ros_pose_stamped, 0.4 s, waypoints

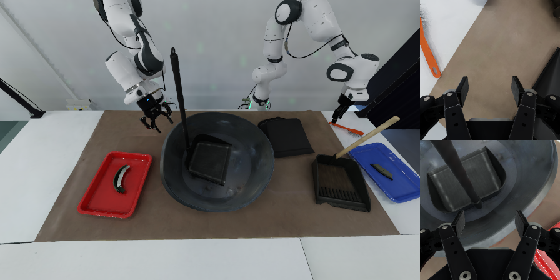R 494 -219 237, 39 51 -77, 74 -67 -6, 72. L 362 752 151, 19 15 -97, 57 -82 -1, 64. Camera 977 -40 803, -58 4 -81, 3 100 3
right_pose: {position: {x: 0.4936, y: -0.2194, z: 0.2368}, orientation: {x: -0.863, y: -0.374, z: -0.298, w: 0.164}}
right_gripper: {position: 0.0725}
left_pose: {position: {x: 0.3623, y: 0.7517, z: 0.1506}, orientation: {x: -0.948, y: -0.296, z: -0.111, w: 0.042}}
left_gripper: {position: 0.0635}

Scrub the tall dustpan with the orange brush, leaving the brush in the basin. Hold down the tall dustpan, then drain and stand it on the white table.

right_pose: {position: {x: 0.4840, y: -0.1649, z: 0.2175}, orientation: {x: -0.791, y: -0.449, z: -0.361, w: 0.205}}
right_gripper: {position: 0.0726}
left_pose: {position: {x: 0.3109, y: 0.8356, z: 0.1017}, orientation: {x: -0.919, y: -0.361, z: -0.145, w: 0.068}}
left_gripper: {position: 0.0573}
